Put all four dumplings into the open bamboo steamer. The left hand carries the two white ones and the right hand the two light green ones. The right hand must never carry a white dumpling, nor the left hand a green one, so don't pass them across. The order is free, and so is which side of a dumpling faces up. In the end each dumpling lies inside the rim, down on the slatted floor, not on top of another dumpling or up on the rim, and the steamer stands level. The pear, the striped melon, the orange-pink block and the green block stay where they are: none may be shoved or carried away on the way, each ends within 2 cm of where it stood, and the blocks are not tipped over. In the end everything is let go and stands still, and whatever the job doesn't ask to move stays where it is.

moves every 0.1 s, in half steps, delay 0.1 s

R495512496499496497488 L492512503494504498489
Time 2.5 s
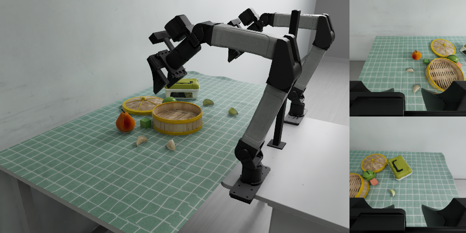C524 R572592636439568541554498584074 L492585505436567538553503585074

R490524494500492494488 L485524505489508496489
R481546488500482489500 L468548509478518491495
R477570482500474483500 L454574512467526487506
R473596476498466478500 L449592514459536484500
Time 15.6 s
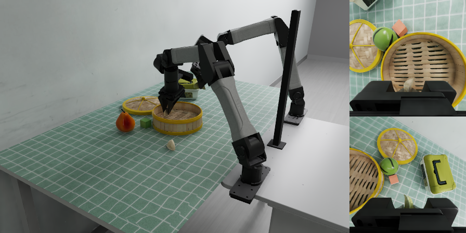C524 R532619611452582530518476595023 L494631561501594533583517447019

L505524519
L503502520
L501488518
L501488518
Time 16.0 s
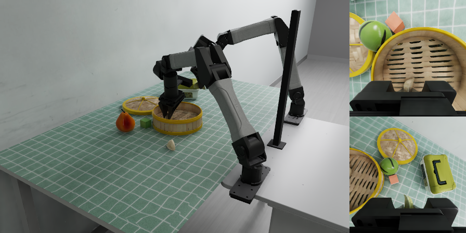C524 R532619611452582530518476595023 L495637562504595530583513446019

L501488518
L502488516
L501486518504502501526
L501488513504502501526
L501490509502500501524
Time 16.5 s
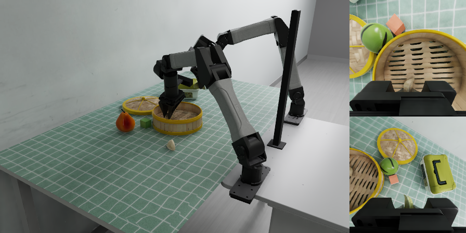C524 R532619611452582530518476595023 L495636564503595531582515445040

L503496499
L501484496502500501500
L502470494504500501500
L506446481507498503500
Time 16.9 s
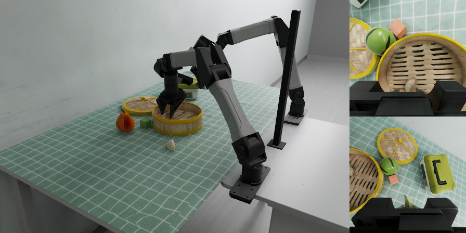C524 R532619611452582530518476595023 L495636564503595532582516445043

L507420466509494506500
L507414462510494506500
L508408443510488506519
L509418424509482506519
L507444429504482501510
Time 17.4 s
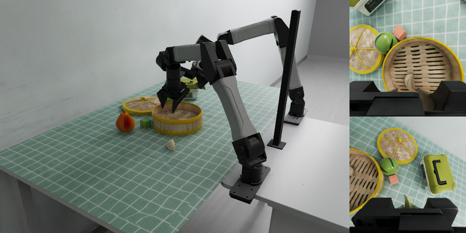C524 R532619611452582530518476595023 L497627561500594535582520447059

L501456423504476501500
L497464417504472501500
R494500493 L502472397502466501500
R489500485502498501490 L500466399504464501500
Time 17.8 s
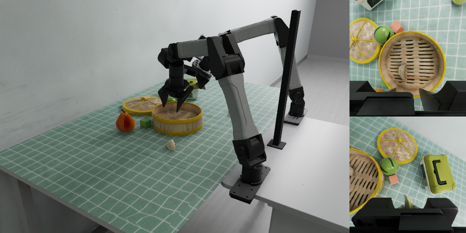C524 R532619611452582530518476595023 L500623550499594535587518454062

R472494463501494503490 L496466408507464505500
R454488443502490505490 L496472412507464505500
R454488447502492505490 L495480438507474505500
R447488440501492507490 L494488444505474504500
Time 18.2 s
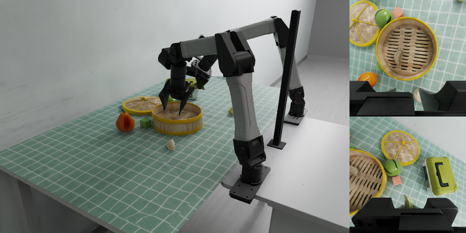C524 R530618606449582528515477596022 L501620537495594534593517467062

R448490442502494505490 L494490446507474505500
R448490447502496505490 L496492445505474504500
R445492437502496505490 L498490441505474504500
R447496433502496505490 L494488444506472507500
